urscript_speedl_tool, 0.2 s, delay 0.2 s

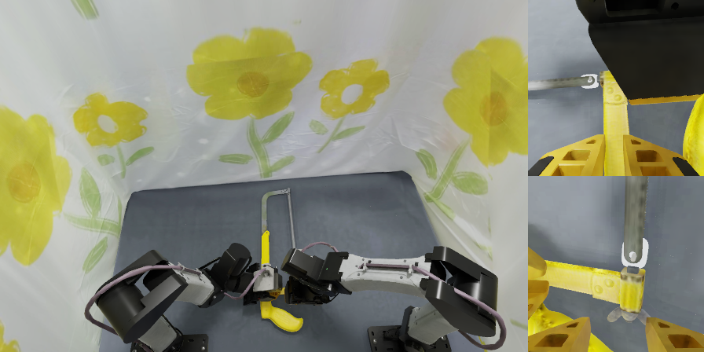R 74 916 225, -28 96 -2, 96 28 4, 34. L 14 920 249, 83 56 -1, -2 2 -100, 10. Camera 950, -2 82 57, 100 2 0

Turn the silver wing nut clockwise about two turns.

speedl(in_tool([-0.002, 0.002, 0.003, -0.01, 0.00, 0.01]), a=5) # right
rq_move(185) # right
speedl(in_tool([0.000, 0.000, 0.000, 0.00, 0.00, 0.00]), a=5) # left
rq_move(227) # left
